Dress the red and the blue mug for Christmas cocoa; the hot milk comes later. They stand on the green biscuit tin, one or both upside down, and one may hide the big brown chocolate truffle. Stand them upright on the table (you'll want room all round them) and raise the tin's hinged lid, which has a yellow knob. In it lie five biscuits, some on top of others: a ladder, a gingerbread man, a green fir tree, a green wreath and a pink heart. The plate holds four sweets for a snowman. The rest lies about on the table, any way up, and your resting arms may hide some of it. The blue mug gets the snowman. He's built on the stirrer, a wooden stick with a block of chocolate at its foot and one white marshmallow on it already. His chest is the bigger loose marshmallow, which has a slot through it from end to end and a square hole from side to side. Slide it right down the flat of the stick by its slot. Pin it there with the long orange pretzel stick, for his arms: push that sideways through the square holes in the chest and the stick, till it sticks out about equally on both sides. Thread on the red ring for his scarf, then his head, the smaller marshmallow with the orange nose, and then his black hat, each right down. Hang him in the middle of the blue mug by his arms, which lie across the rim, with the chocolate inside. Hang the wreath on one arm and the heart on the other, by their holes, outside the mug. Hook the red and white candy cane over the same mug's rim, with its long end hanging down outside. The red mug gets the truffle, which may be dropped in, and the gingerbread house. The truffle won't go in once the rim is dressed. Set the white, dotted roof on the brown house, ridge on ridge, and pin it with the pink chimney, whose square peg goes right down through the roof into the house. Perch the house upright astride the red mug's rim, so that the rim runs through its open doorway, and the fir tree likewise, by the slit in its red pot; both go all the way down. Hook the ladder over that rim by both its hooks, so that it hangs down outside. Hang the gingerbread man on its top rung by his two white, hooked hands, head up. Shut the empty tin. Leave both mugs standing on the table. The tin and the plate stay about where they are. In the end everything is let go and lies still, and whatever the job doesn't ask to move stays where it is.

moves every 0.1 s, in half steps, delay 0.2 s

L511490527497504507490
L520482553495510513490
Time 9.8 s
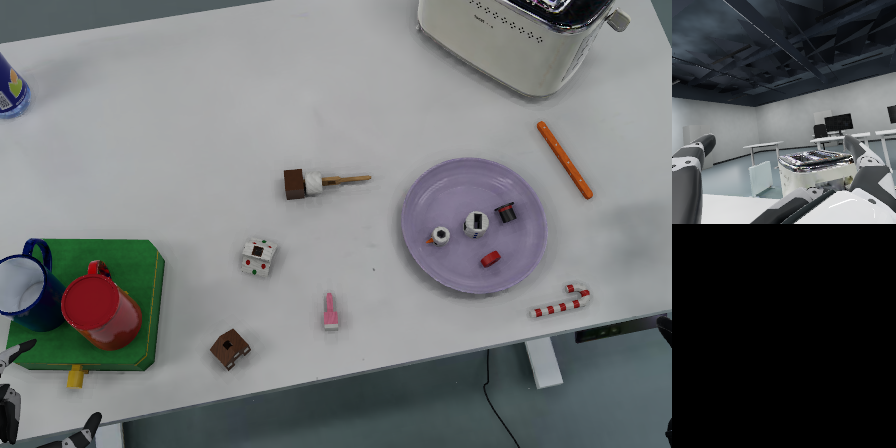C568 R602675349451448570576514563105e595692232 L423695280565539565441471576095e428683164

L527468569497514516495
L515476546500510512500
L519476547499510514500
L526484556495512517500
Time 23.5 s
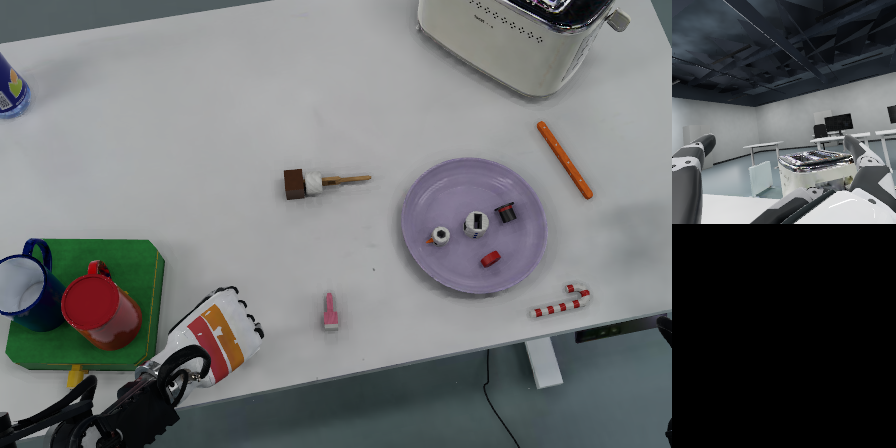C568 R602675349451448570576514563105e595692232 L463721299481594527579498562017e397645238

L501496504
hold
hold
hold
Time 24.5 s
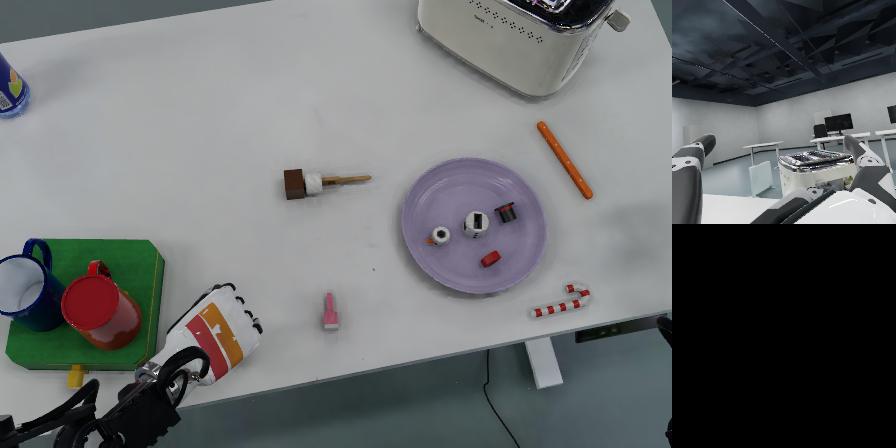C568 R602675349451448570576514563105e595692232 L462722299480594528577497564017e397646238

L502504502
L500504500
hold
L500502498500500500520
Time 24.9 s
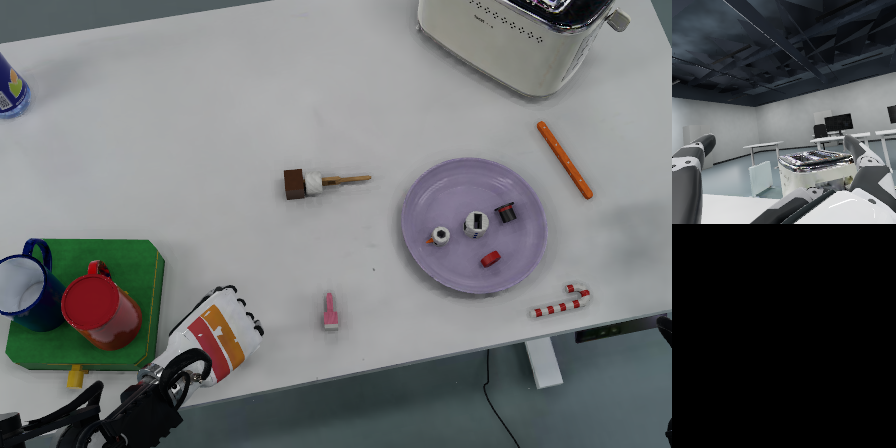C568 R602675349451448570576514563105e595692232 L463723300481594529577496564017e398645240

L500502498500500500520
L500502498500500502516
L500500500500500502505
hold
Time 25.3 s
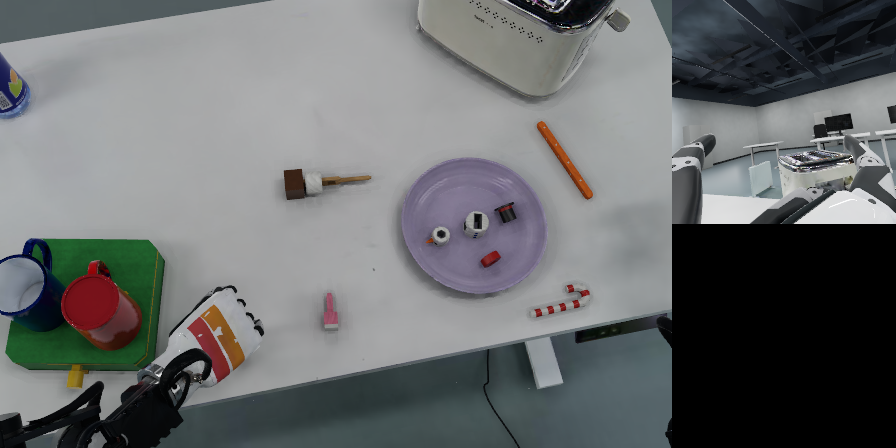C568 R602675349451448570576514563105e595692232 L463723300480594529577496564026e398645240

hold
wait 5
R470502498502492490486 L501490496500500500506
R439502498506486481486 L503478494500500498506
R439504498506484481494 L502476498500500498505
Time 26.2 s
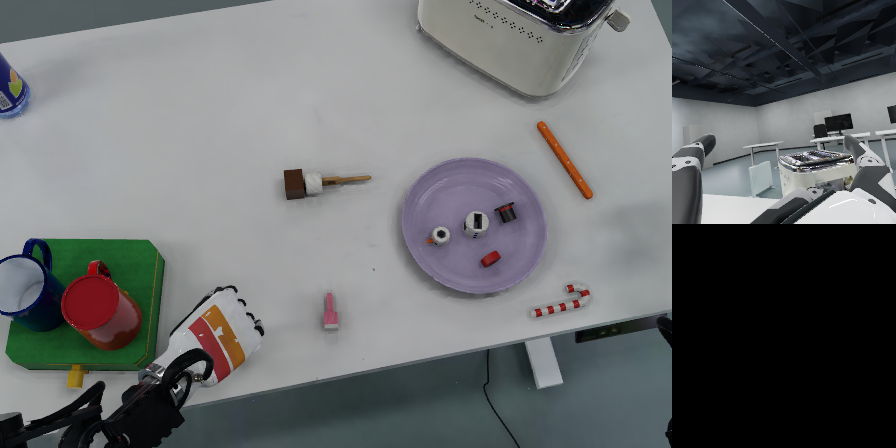C568 R601675349450448569576513564102e595692232 L463723299480594529577497564027e398644240

R439504498506484481500 L498462498500498500505
R433502497506484479500 L497448495
R437502498506486481500 L496446497e492460490
R442502497506486481500 L476450499503496496500e483458474
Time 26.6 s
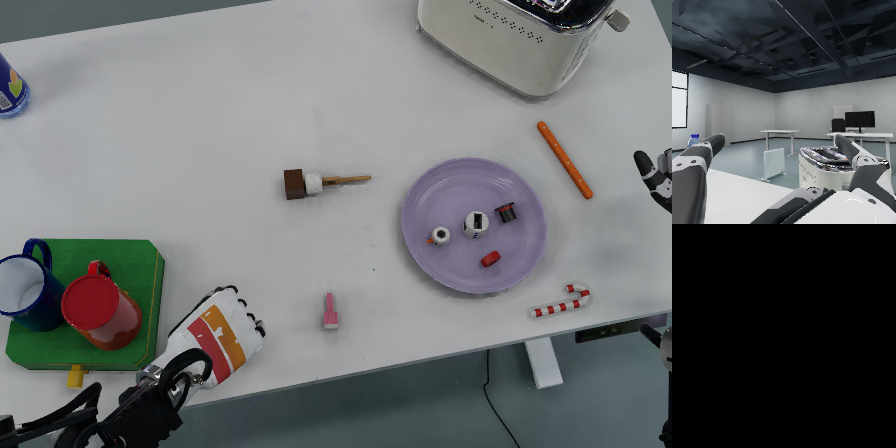C568 R588676348436454561569500572092e596691232 L464717298480594528577497564030e397641239

R438502496506484481500 L455444501503492494500
R440502496506484481500 L445446501501490494500
R442504495506484481500 L438450504502488492500
R443504491508486479500 L432456503502488492500
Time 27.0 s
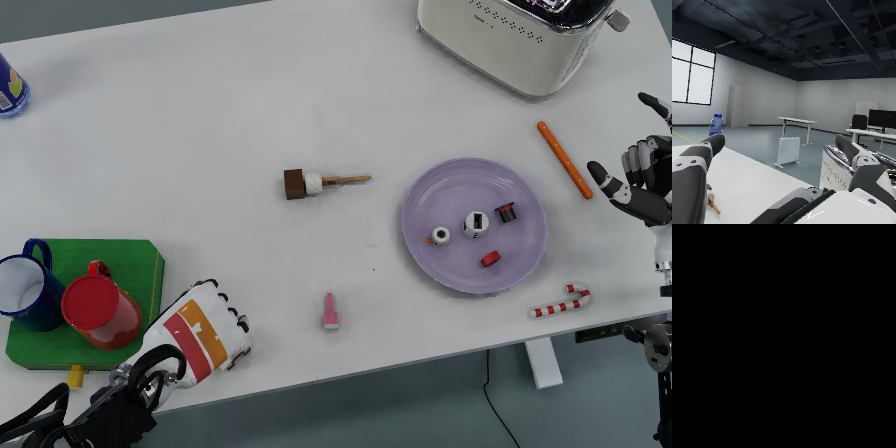C568 R575676348424462552560488579092e596691234 L459707297482595527575495566031e394634233

R443504491508486479500 L426460502502486492500
R443506489506486481500 L426462502502486492500
R443506487506486479500 L422466501502486490500
R444504485508484479500 L422468503502486490500
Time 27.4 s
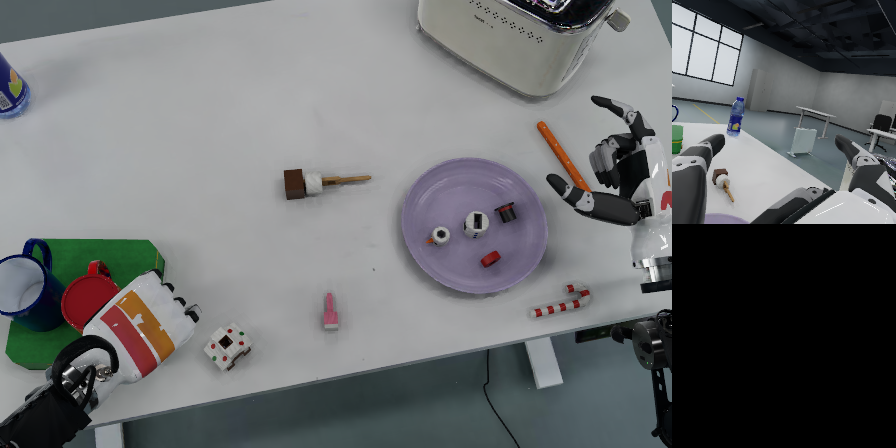C568 R563677346414471542549476584092e597690236 L447699296487596526570491571031e389628221

R448504486508486481487 L428476502502486492500
R452508485508486481487 L436482502503488494500
R445508481510484478494 L445486499501490494500
R437510478511482474500 L449488498499490496500
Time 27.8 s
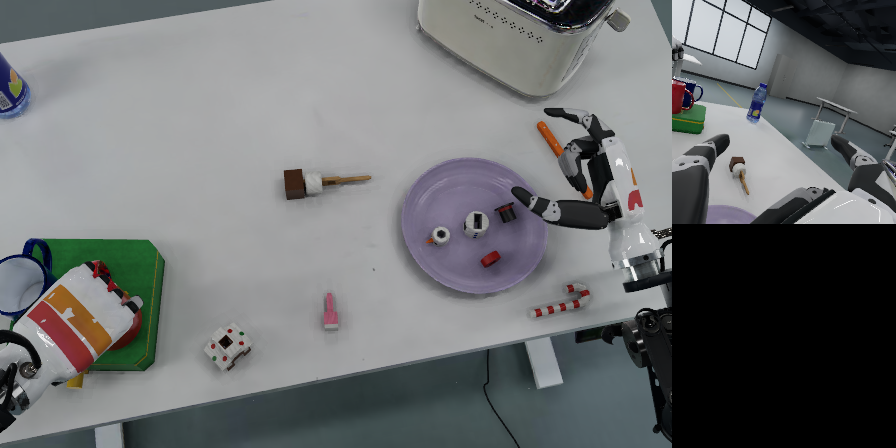C568 R552679343407482532536465587082e598689238 L434694296491596525563486576031e388625211

R454508483508488481500 L465492501500492498500
R455508481510488480500e497500506 L469494502503494496500
R444514475511484474500e498498510 L467496500501494494500
R459506482507488483500 L472500499500494498500
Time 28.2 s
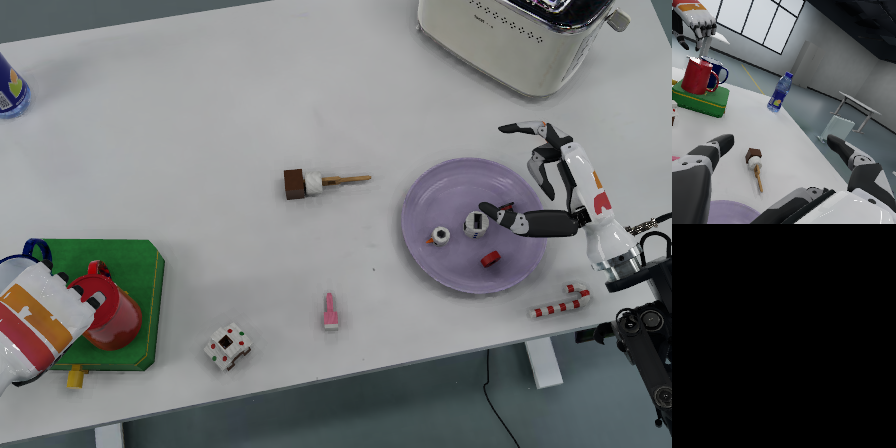C568 R542682339402496521521455587078e599687240 L426692296493597525559484579031e387624206

R459508480510488482500 L474502499500494498500
R448518474511484474500 L470502498501494496500
R463510481507488483500 L476502499
R476506487507492487491 L478502498
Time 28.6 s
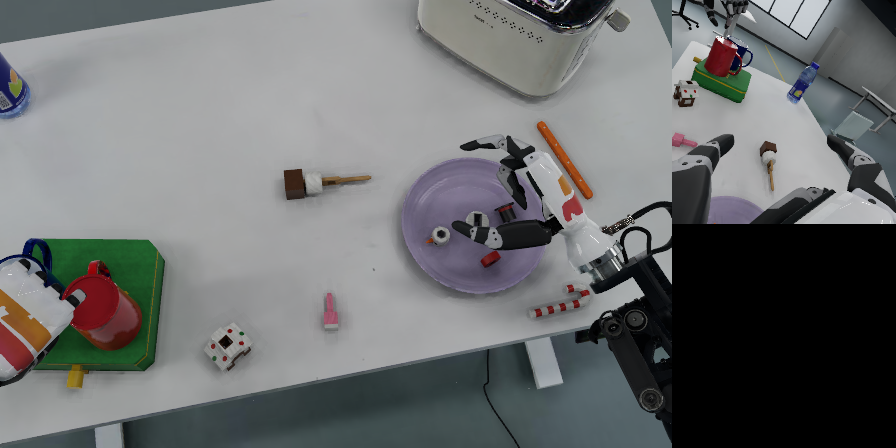C568 R532685334401511512504447585078e599687242 L422691296495597525556482581031e387624205

R474510485507492485491 L476500497498496498500
R460516476512486478500 L474502499498494498500
R451522470514484470500 L478502500
R449524468516482469500 L482502499500498498500
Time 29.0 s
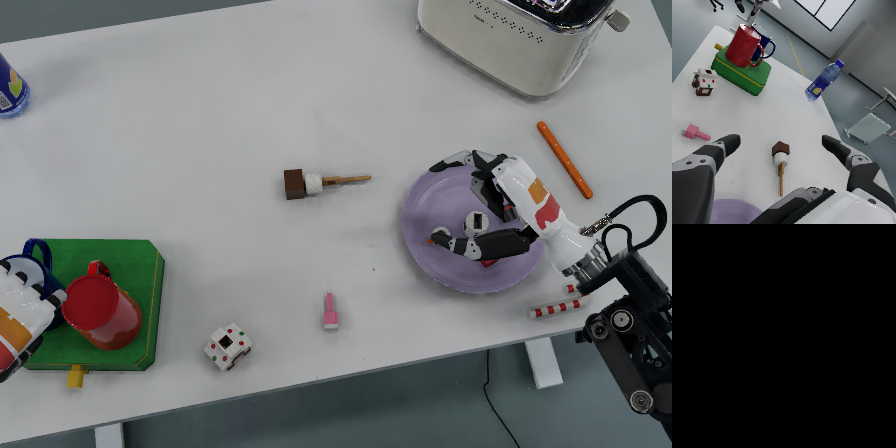C568 R526687330403523506491443582069e600686244 L417691296496597525553481582031e387623203

R453524468516482469500 L484502499
R457526471516482469500 L488502498500496498500
R459526470516482471500 L490500498
R468522475513486476491 L494500499
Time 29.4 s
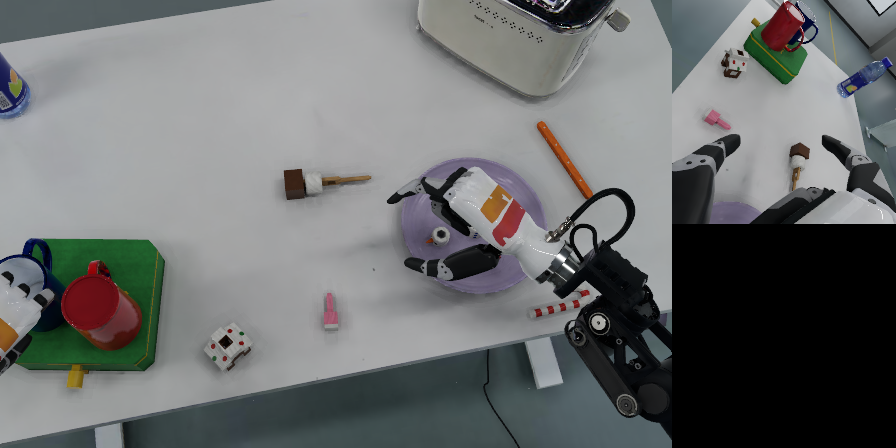C568 R516693324410544498468439573069e601683247 L415692296497597525552480583031e387623203

R477518481512490480491 L496502499
R475522481513488476500
R470528476516484472500
R470528474518484471500
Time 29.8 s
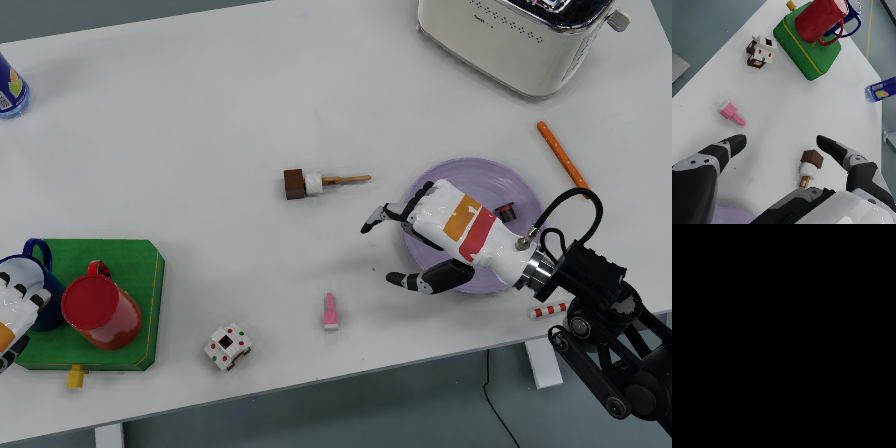C568 R510698319420559494451440563059e601681250 L414692296497597525551480584031e387623203

R472530476518484469500
R476530479518484469500
R478530479518484469500
R483524484515486476491
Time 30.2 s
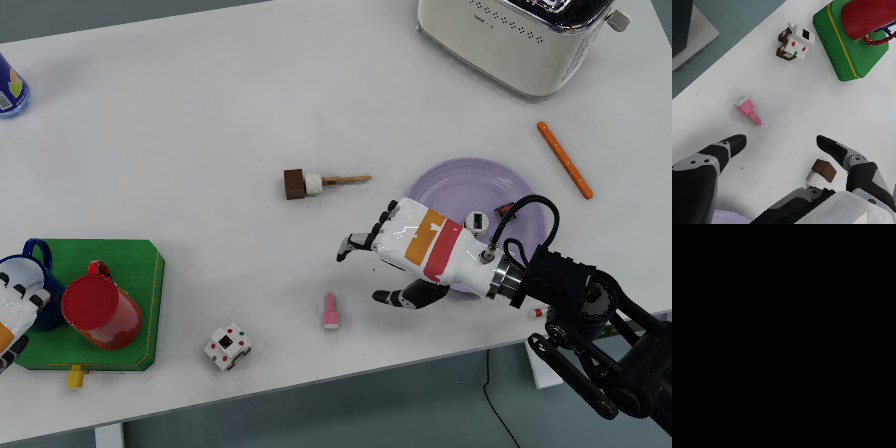C568 R504705314435576495432446549059e600679255 L414692296497597525551480584031e387623203

R486516489512488482491
R488522489514488478500
R485528485518486473500
R483528484518484471500e490468541
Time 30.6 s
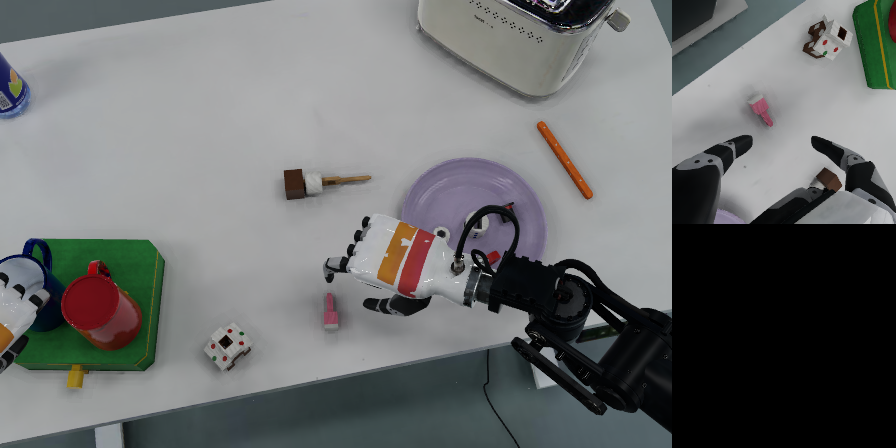C568 R502710311450587498419454537050e599677259 L414692296497597525551480584031e387623203

R482524486520484471500e489462547
R489522494522484470500
R491524494520484471500
R491520494515486476491
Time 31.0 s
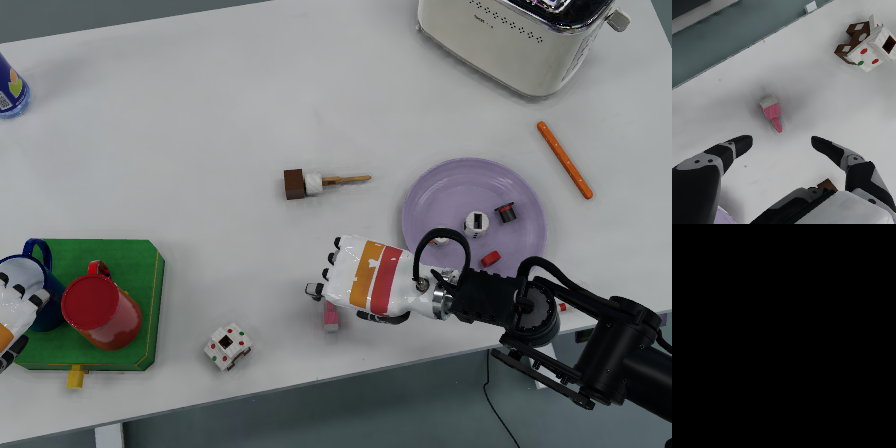C568 R499717309469595506408469523050e597672266 L414692296497597525551480584031e387623203

R491516494512488480491e483464535
R493516497511492486500e485460536
R497514504511494488500
R500514502508494489500
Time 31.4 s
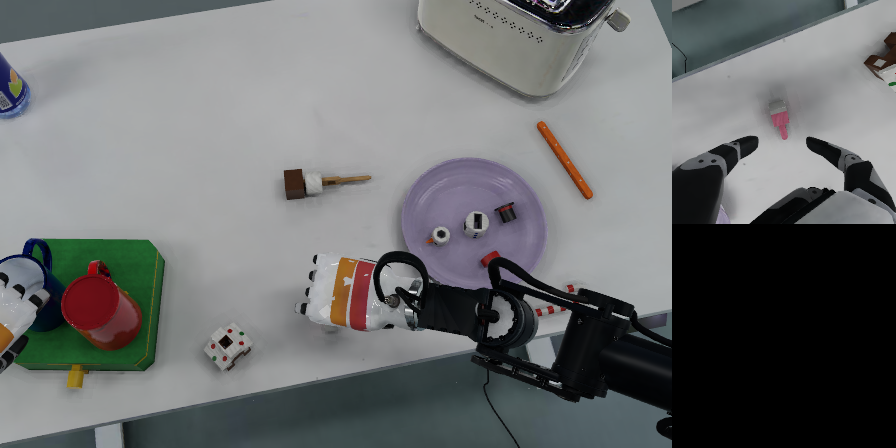C568 R497721307484598513402483512041e593668272 L414692296497597525551480584031e387623203

R498512502505496493500
R498512500503496494500e488474520
R498512500503496493500e487466524
R501508504508496491500
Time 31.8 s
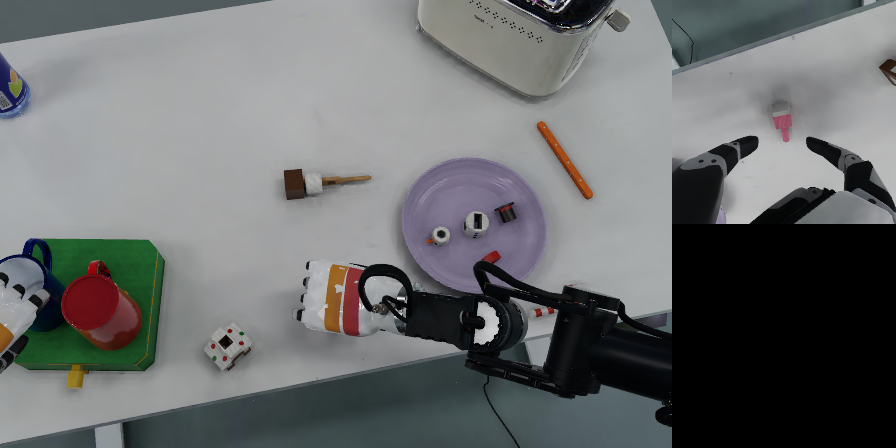C568 R497724307490598517401488507041e591664275 L414692296497597525551480584031e387623203

R499508504505498495500
R498506500
Re494484509
Re494484509
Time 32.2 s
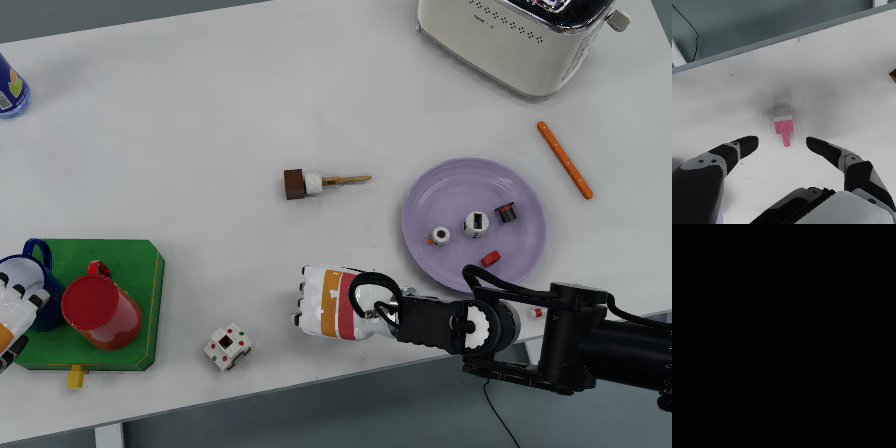C568 R497726307493598520400492505041e589661278 L414692296497597525551480584031e387623203

R501498504
hold
hold
hold
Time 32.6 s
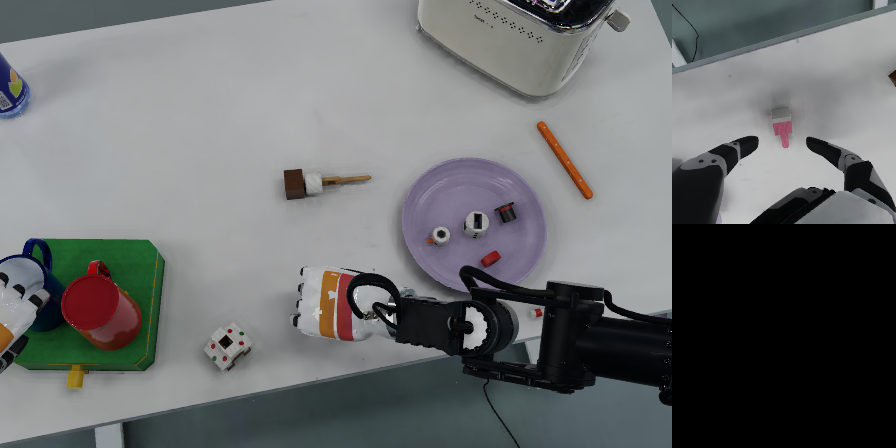C568 R497726307493598520400492505041e588659279 L414692296497597525551480584031e387623203

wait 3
R500516502500500498500
R500530502
R496532499502498498500
R496526497e481488513
R496520497e481480515
R497514504500498498489
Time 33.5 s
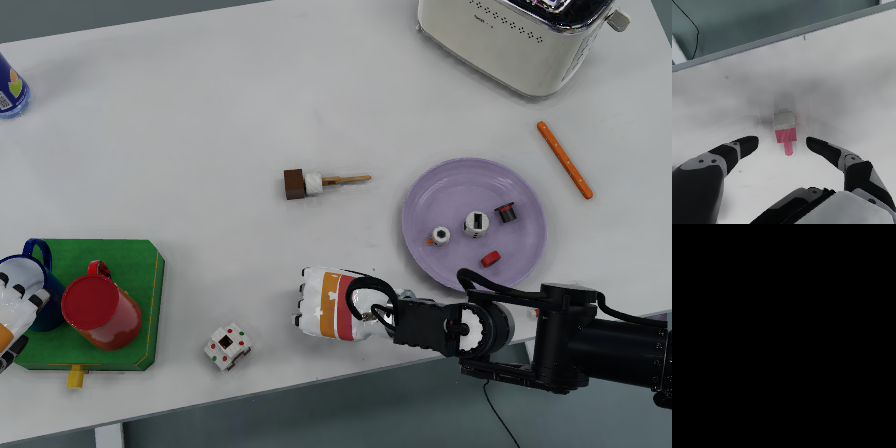C568 R497731308494598521400493505041e587660279 L414692296497597525551480584031e387623203

R496514501500500498489
R496514497
R497514495
R496510497500498500493e488486510
